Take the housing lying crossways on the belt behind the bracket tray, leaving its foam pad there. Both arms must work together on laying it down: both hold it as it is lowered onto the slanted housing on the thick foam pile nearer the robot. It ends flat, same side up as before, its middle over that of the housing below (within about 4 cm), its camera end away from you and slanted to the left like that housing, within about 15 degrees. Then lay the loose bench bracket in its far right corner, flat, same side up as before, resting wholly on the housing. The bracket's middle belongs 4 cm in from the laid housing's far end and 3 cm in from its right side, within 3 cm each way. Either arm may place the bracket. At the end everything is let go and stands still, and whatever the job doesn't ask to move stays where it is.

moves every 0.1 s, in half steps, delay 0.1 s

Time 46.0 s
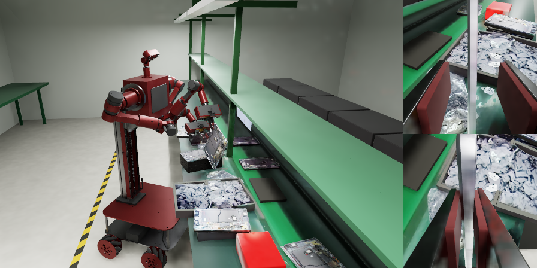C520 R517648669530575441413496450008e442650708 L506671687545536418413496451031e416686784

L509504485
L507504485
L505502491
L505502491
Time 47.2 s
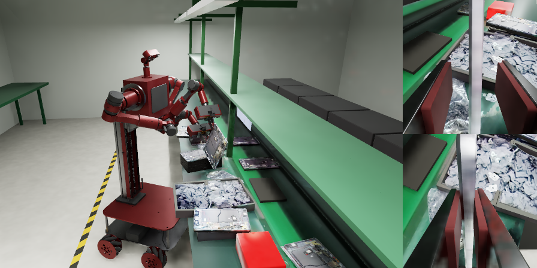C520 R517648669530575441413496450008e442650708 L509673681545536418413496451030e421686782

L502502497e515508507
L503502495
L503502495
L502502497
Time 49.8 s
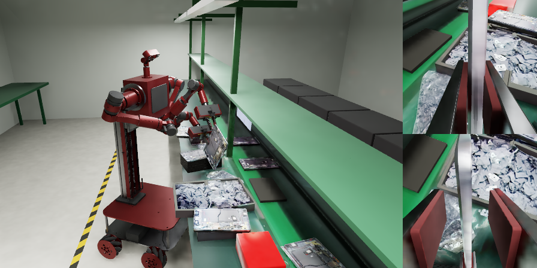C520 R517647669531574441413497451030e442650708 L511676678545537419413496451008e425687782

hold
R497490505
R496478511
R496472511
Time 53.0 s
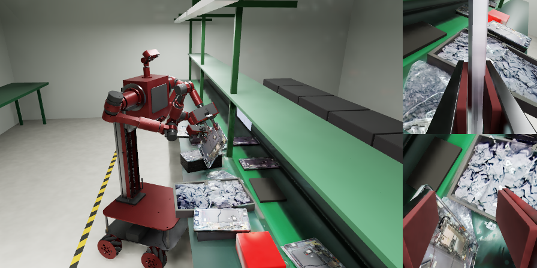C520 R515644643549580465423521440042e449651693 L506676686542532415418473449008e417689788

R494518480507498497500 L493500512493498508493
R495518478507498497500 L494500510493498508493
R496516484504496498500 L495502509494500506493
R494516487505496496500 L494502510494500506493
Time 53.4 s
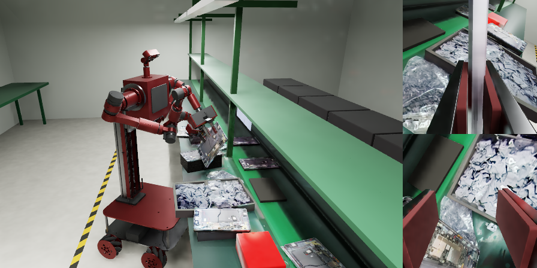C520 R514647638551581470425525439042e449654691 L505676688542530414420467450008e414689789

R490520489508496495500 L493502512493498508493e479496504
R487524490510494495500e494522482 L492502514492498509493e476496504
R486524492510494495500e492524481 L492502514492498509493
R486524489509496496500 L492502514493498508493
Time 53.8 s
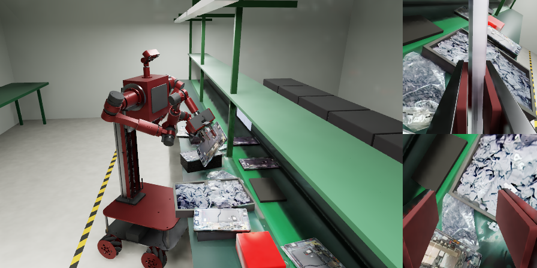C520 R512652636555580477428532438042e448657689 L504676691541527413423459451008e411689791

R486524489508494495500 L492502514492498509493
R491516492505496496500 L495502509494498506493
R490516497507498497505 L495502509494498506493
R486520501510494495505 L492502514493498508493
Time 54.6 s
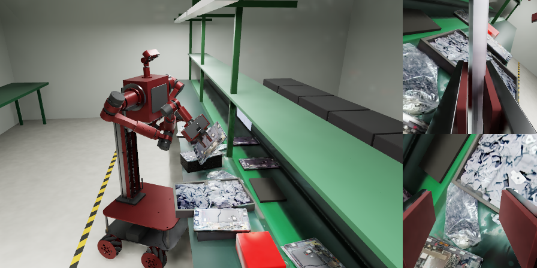C520 R507660635562578492436544437047e444663687 L500677696541523412430446453008e405689795

R485520502508496495500 L492504514493500508493
R485522502510494495500e487520490 L492504514492498509493
R482522503510494495500e487520490 L491504515492498509493
R481522500509494493500 L491504515492498509493
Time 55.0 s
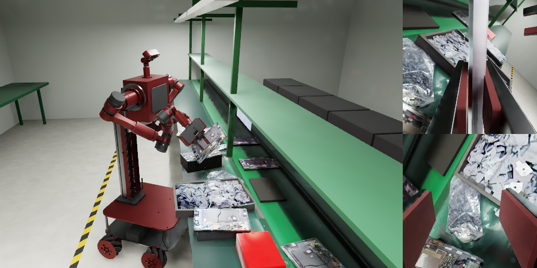C520 R503665635565576500440551438047e441666686 L499677699541520411434439456008e402690797

R482524503510494495500 L489504514492498509493
R485520502509496496500 L490504513492498509493
R485518502508494495500 L490506513492498509493
R484520504509494493500 L489506514492498509493
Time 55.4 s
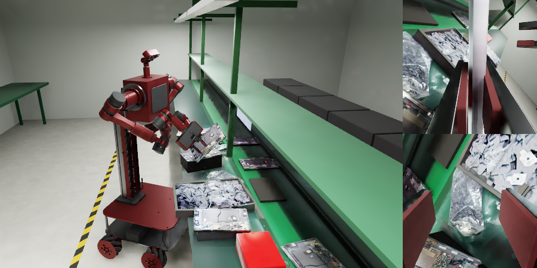C520 R500669637568573508446557439047e439669686 L497678701541518410439432459008e399689800

R481522505510494495500 L491506515492498509493
R480522506510494495500 L491508515492498509493
R481522505510494495500 L489508514491498511493
R486516503508496495500 L491504511493498508493
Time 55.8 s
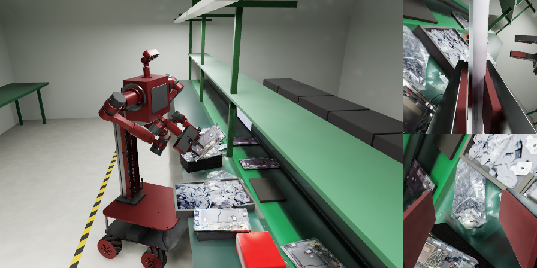C520 R496673638570569517451564441047e437672686 L495679705541515410445426462008e395689803

R485514505508496495500 L490504513493498508493
R482516510510494495500 L488508516492498509493
R480520509510492495500 L488510516491498511493
R480520509510492495500 L488508516491498511493
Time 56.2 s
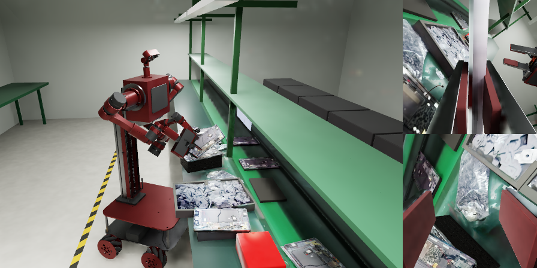C520 R493677640572565525456570443047e435674685 L493681707542513410451420466008e392689807

R480518509510494495500 L488508516491498511493
R487510506507496497500 L492506509494500506493
R488510509508496495500 L492506509494500506493
R484514511509494493500 L489506514492498509493
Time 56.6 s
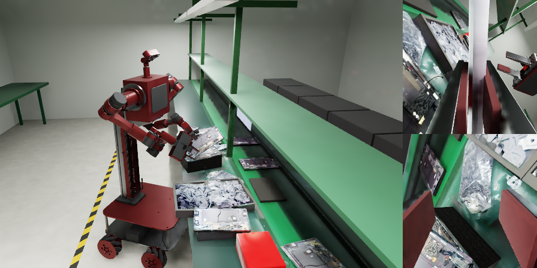C520 R490680641573561531461575446047e433675685 L491682710542510410456416470008e389689811

R480516514510494495500 L487508518491496511493
R480514514511494493500 L487510518491498511493
R480514514511494493500 L488510516489498510493
R481514516510494495500 L488510516489498510493
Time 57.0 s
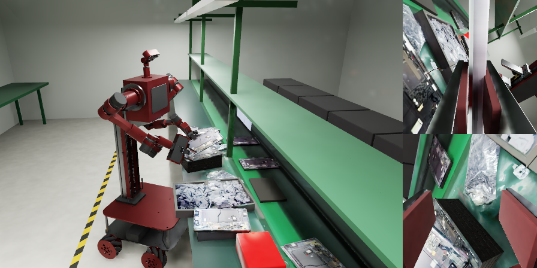C520 R486683644574554539467581451047e431677685 L488683713543507410463411475008e386689816

R480512518510492495500 L486510515491498511493
R480510518510492495500 L486510515492498509493
R480510518510494495500 L488510516492498509493
R480512518511494493500 L487510518491498511493
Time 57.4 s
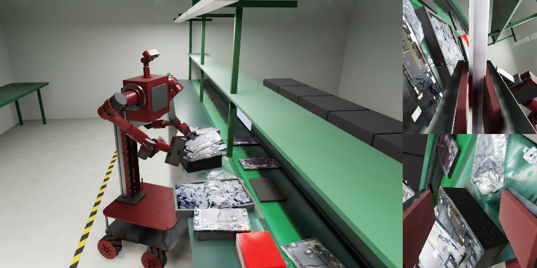C520 R482685648574548547473585456047e429679685 L486686717544504411470407481008e384689821

R488508512508496495500 L491504511494498506493
R488504512507496497500 L492506509494498506493
R484504518509494496500e483512501 L492506514492498509493
R482506522510494495500e479514504 L488508516491500511493
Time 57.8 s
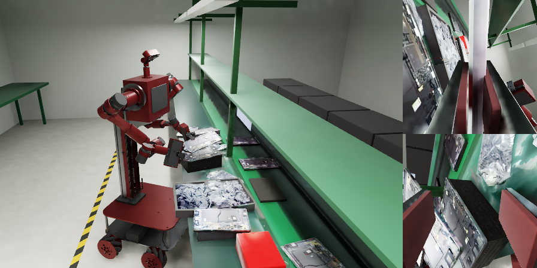C520 R479686652573542554478589461047e426680686 L484687719546502411476404485008e382689826

R481508524510494495500 L488508516492498509493
R480506521510494495500 L488508516492498509493
R486504515508496495500 L491508511493498508493
R486504515507496497500 L492506509494498506493
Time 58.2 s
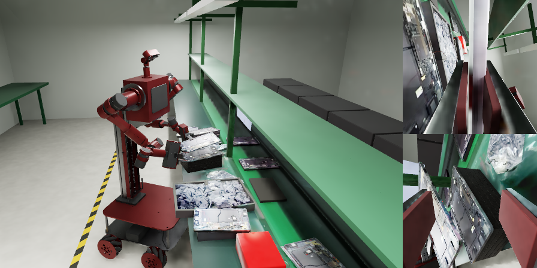C520 R475688655573535559483592466047e424681687 L482688722547500412483402491008e381689832

R485504521508494495500 L491506511493500508493
R484502523509494493500 L490508513493500508493
R482502522510494495500 L490508513493498508493
R482502522510494495500e474512508 L490506513493498508493
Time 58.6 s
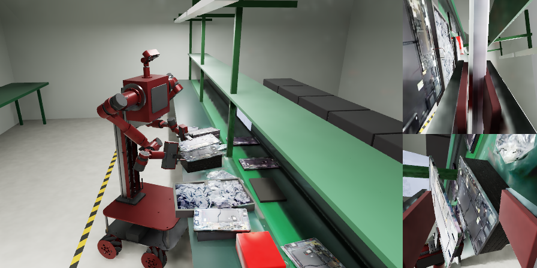C520 R472688660571528564488595472047e421682689 L480689725548498412488401496008e381689837

R485502521508494495500e473514510 L490506513493498508493
R484504523508494495500 L492506509497500505493
R484504523509494496500 L494504506498500503493
R482504522509494496500 L495502504497500505493
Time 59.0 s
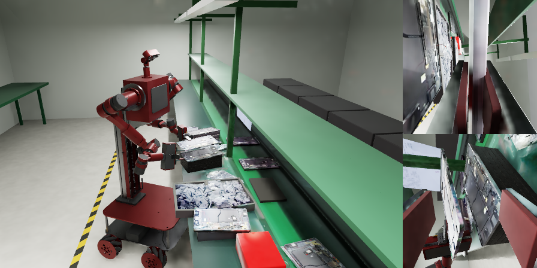C520 R469689665569521569492597478047e417684691 L479690727549497413492400499008e381689841

R482502522509494493500 L494504506497500505493
R484502523509496493500e472512511 L496502507
R485502521509496496500e468512511 L497502505496498502493
R488502512504496498500 L496502502
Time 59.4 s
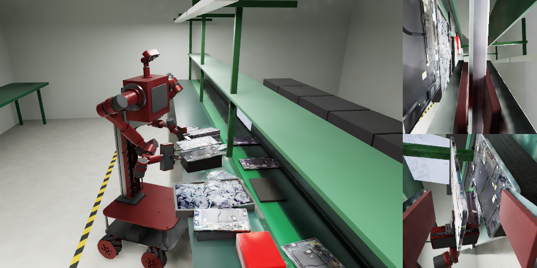C520 R465689670567513573497599484047e414685693 L478691728550496413495400501008e381689843

R492502509504496498500
R490502513507496497500
R488500516507496497500
R489502514505498496500e473510507
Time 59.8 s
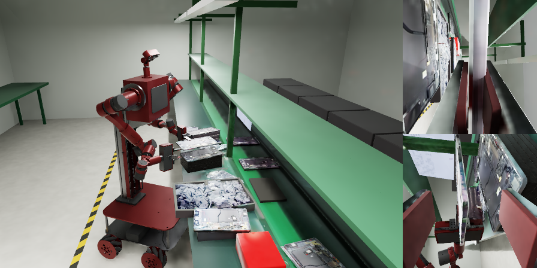C520 R464689672565510576499599488047e411686694 L477691728550496414495400502008e382689845

R490502513505498496500e468512506
R491502511
R492502509503498499500
R492500509504498498500
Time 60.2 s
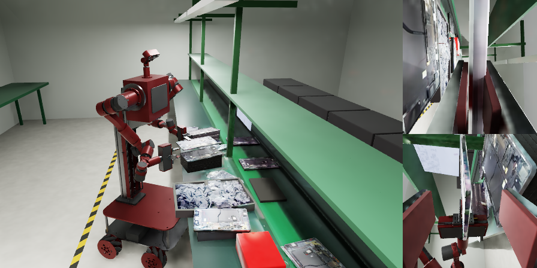C520 R462689675564506577501600491047e407687696 L477691728550496414495400502008e382689845

R495500509504498498500
R496502507504498498500e477510500
R494502506e473512498
R495502501
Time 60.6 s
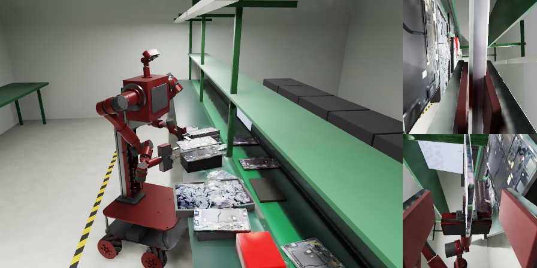C520 R461689677562503578504600494047e405688696 L477691728550496414495400502008e382689845

R496500502502498501500
R497500505
R497500505501498498500e481508500
R498500503e478510498
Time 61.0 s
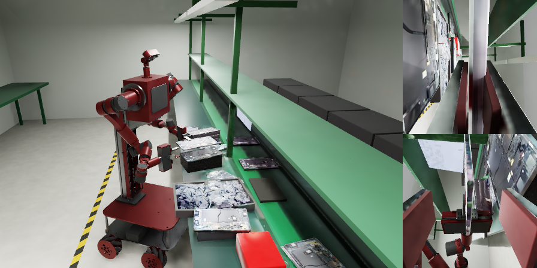C520 R460689678561501579504600495047e403688696 L477691728550496414495400502008e382689845

R496502502501500498500
R495502504
R495500504503500499500
R498500503
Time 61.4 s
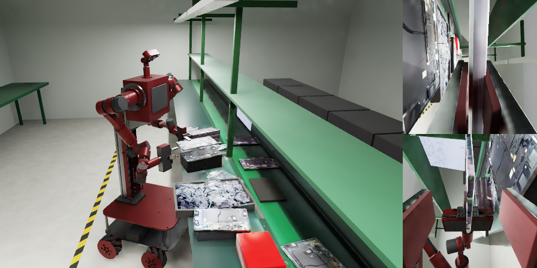C520 R459690678561500579505600496047e400689696 L477691728550496414495400502008e382689845

R498500503501498498500e485508498
R496500502e480508498
R496502502
R498502503503500499500
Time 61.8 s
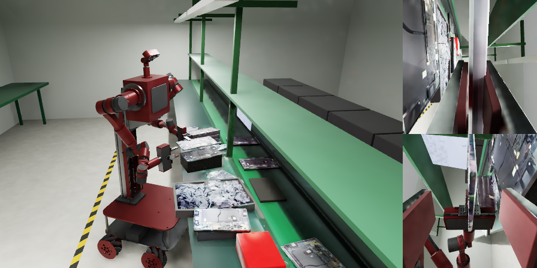C520 R459690679560499580506600497047e399690696 L477691728550496414495400502008e382689845

R498500503
R496500502
hold
Re490506497
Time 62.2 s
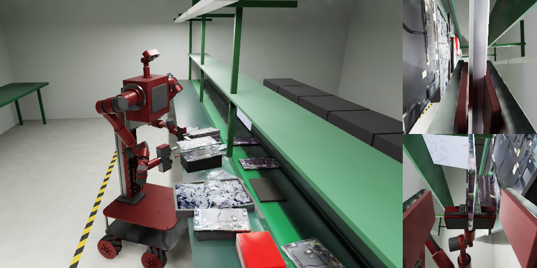C520 R458690680560498580506600498047e398690697 L477691728550496414495400502008e382689845

Re490506497
hold
hold
hold
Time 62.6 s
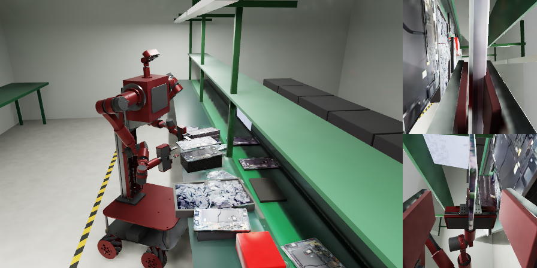C520 R458690680560498580506600498047e397690697 L477691728550496413495400502008e382689845

R505502510500500500494
R509504520499500502494
R508504521
R506504520502500501489
R508502519502500501489
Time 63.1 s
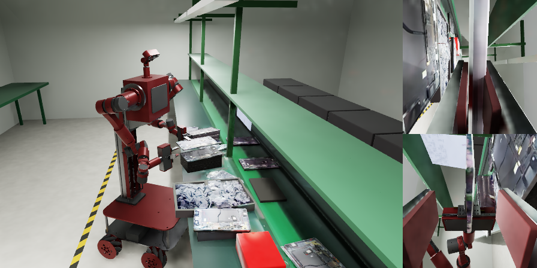C520 R460691683561499580505600498035e396689700 L477691728550496413495400502008e382689845

R509502517
R507502516
R505502515499502502500
R505502510
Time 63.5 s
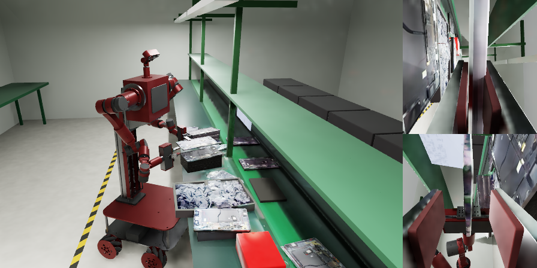C520 R461691687561499579504600498032e396688703 L477691728550496413495400502008e382689845

R505500510
R505500510
R507500509
R505500508
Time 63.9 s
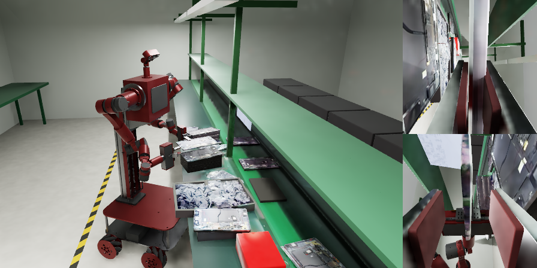C520 R463691688561499579504600498032e395687705 L477691728550496413495400502008e382689845

R505500508
R505500508
R504500505
R502500504
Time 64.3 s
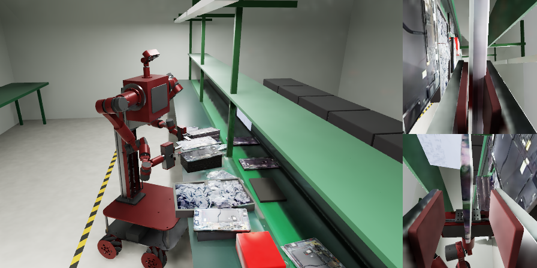C520 R463691690561499579504600498032e395686706 L477691728550496413495400502008e382689845

R502500504500500500494
R504500505500500500494
R504500505
R504500505
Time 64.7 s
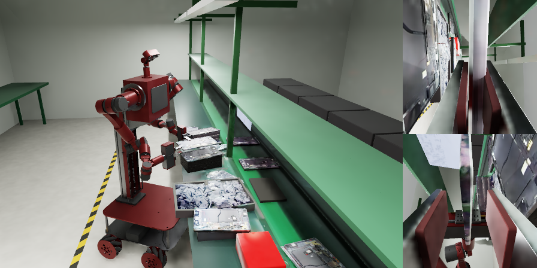C520 R464691691561499579504600498027e395686706 L477691728550496413495400502008e382689845

R503500507
R503500507
R504500505
R502500504
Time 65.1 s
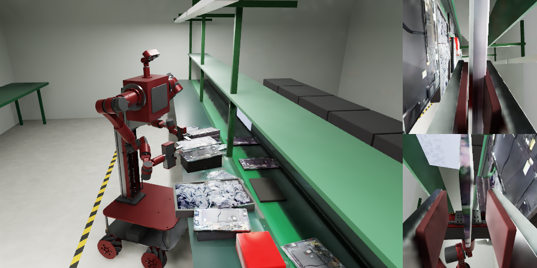C520 R465691692561499579504600498027e395685707 L477691728550496413495400502008e382689845

R502500504
R504500505
R502500504500500500473
R500500500500500500473
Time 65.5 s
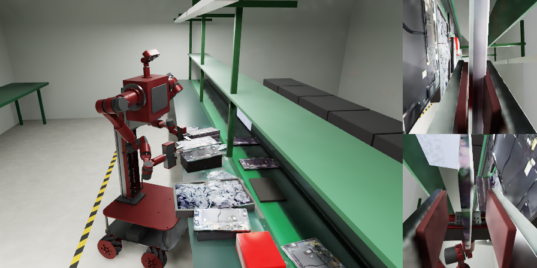C520 R465691692561499579504600498008e395685707 L477691728550496414495400502008e382689845

R500500500500500500494
R500500500500500500494
R500500500500500500493
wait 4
R502512501 L503510499503500499493
R502524501503500499493 L504520500
R502528501 L503522502503502499493
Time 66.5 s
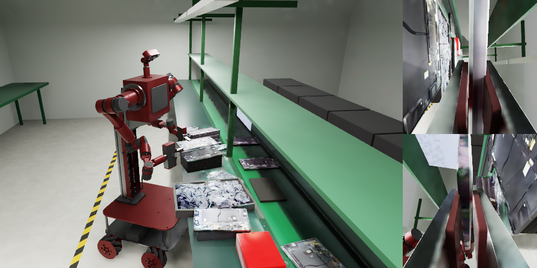C520 R466693693562498579504600499008e395685707 L478693728550497414495400501008e382690845

R502518501 L502514501
R502516501502500501493 L502514501502500501493
R502520501504500500493 L502518501
R502522501 L502518501503500499493
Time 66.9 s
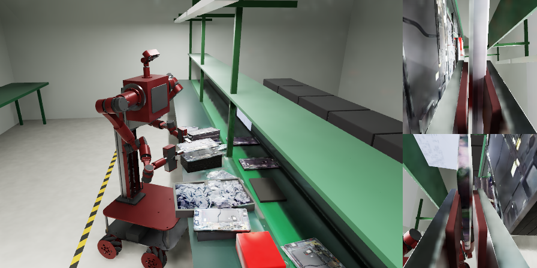C520 R466698693561497579504600500008e394686707 L478697728550498413495400499008e385691847

R502520501 L502516501e505504503
R502516501 L502516501
R500512500502500501493 L503512499502500501493
R500512500 L503510499
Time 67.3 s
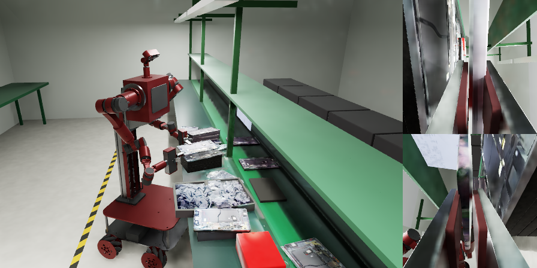C520 R467701693562497579504600501008e393687706 L479700729550499413495400498008e387692849

R502512501 L502510501
R500512500 L500512500
R500512500 L500510500
R500510500503500499493 L500508500
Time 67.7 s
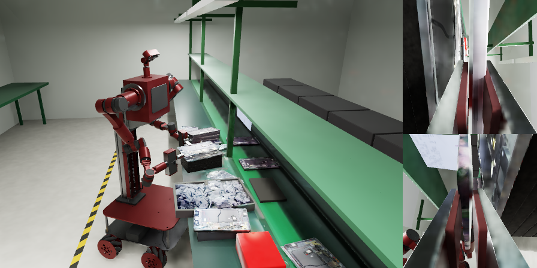C520 R467704693562496579504600502008e393687705 L479702729550500413496400497008e388693850

R500506500 L500506500
R500504500 L500506500
R500506500 L500506500
R500508500 L500506500
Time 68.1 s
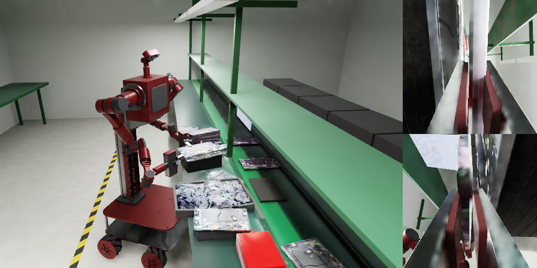C520 R467705693561495579504600502008e393688704 L479704729550500413495400497008e390694852

R500506500 L500506500
R500504500 L500506500
R500504500 L500506500
R500506500 L500504500e498500499
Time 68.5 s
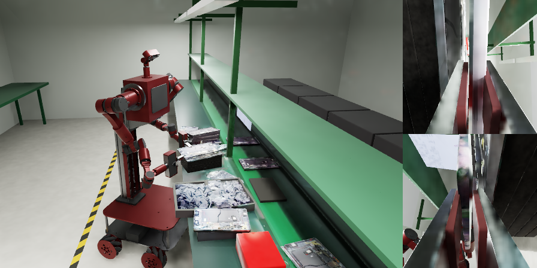C520 R467706693561496579504600502008e392688704 L479705729550500413495400497008e392694853

Le495498497
R500502500 L500502500
R500504500 L500504500
R500504500 L500504500
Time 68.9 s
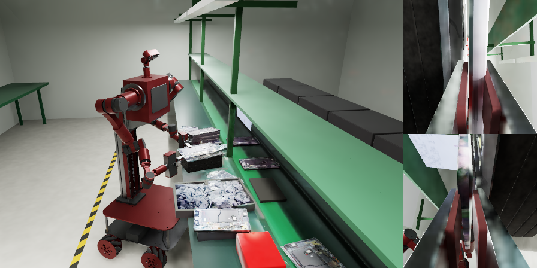C520 R467707693561495579504600502008e392688704 L479706729550500413495400497008e392695853

R500504500 L500506500
R500504500 L500506500
R500506500 L500504500
R501506498 L500504500e498500499
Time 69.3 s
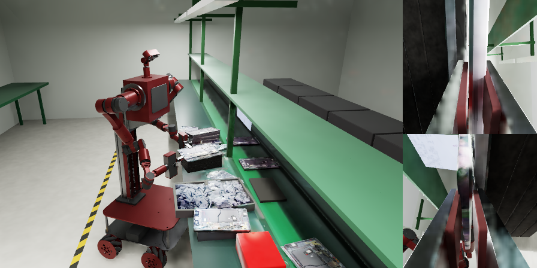C520 R467708693561495579504600502008e392688704 L479707729550500413495400497008e394695855

L500504500
hold
hold
hold
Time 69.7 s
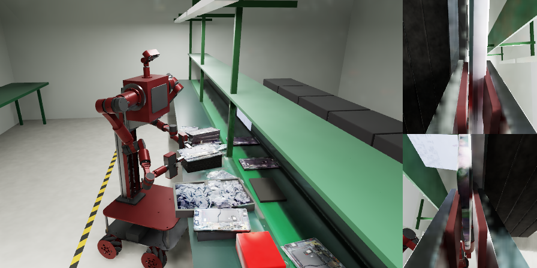C520 R467708693561495579504600502008e392689703 L479707729550500413495400497008e394695854

hold
R500502500 L500502500e483494485
R500504500 L500504500e485494486
hold
R500502500
hold
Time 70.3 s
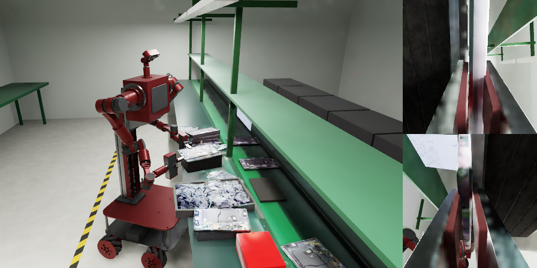C520 R467709693561495579504600503008e392689703 L479707729550500413495400497008e393695853

hold
hold
hold
R499502502500500500525 L500500500502500501529e477490479
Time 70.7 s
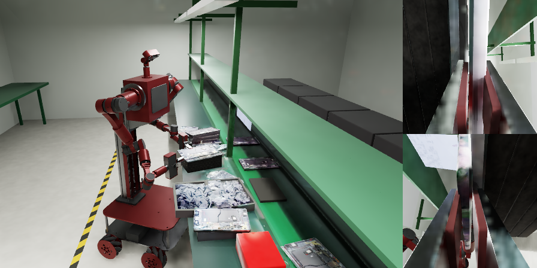C520 R467709693561495579504600503008e392689703 L479707729550500413495400497008e392695853

R500500500500500500525 L500500500502500501529e479490480
R500500500500502500511 L500500500500500500513
hold
Le488494488
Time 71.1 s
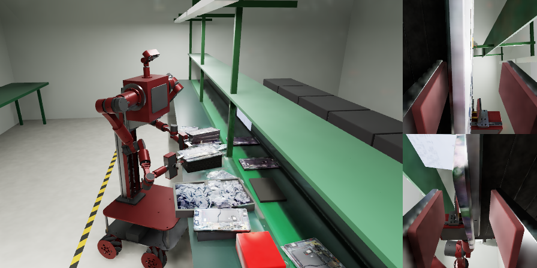C520 R467709693561495579504600503032e392689703 L479707729549500413495400497036e391694851

Le487494487
hold
hold
hold
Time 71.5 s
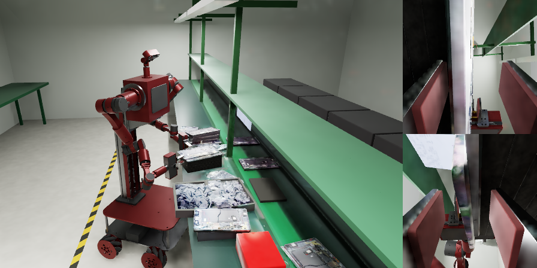C520 R467709693561495579504600503032e392689703 L479707728549500413495400497036e390694851

hold
R492498490 L495500509
R486498480 L490498517
R483498478 L487500522
R487500483 L490500517
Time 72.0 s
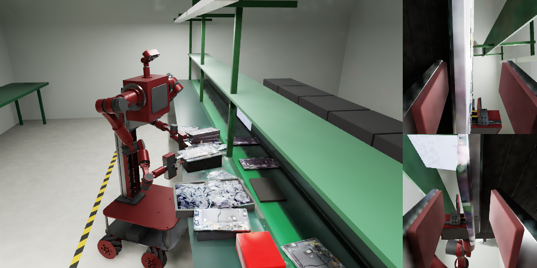C520 R465709691562495579504600503032e391690702 L478707731549500413495400497036e390693855

R490496482497496498500 L489498519e495494523
R491494480493492496500 L487494522e493490526
R490494478490492497500 L486494524
R491494476493492496500 L487496525
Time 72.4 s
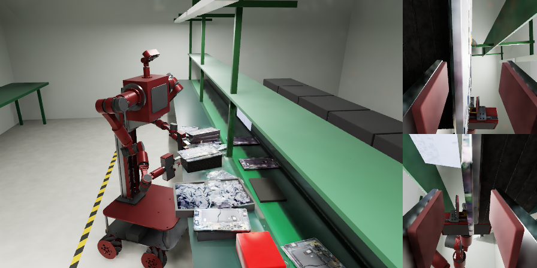C520 R462708687559497581506600499032e391692697 L475706736549500413495400497036e390692861

R492494479493494496500 L488496521
R498494485493494496500 L488492521500500500505
R502494489491492495500 L487490522500500500505e490486524
R503492490491490495505 L487490522e490486524
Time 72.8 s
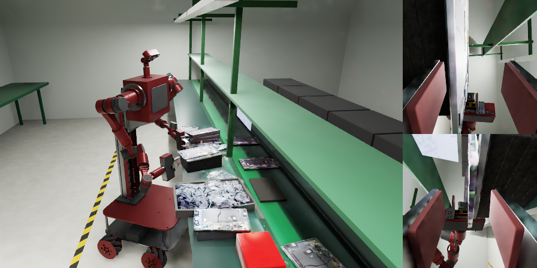C520 R461707683554500584509599494032e393694692 L472704740549500413495400497041e388689865

R503492490491490495505 L487488522
R503494490490492494500 L487488522
R502496492493494496500 L488492516
R504492489490490494500 L488492516
